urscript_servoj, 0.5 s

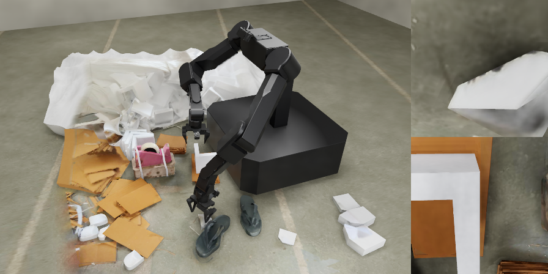R joints -49 20 91 -93 -48 -4 77, 338 -12 202, 6 2 -100, 96 -26 5, 93. L joints 52 -31 -112 50 -46 -28 12, 436 341 40, 20 8 -98, -44 90 -1, 89. Camera 810 1493 1309, -27 -78 -56, -94 33 0
servoj([-0.8556, 0.3425, 1.5818, -1.6160, -0.8412, -0.0620, 1.3384]) # right
rq_move(17) # right
servoj([0.8993, -0.5347, -1.9595, 0.8665, -0.8079, -0.4875, 0.2147]) # left
rq_move(28) # left

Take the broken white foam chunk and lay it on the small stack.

rq_move(15) # right
servoj([0.8519, -0.4959, -1.9619, 0.7894, -0.8121, -0.4548, 0.2192]) # left
rq_move(42) # left
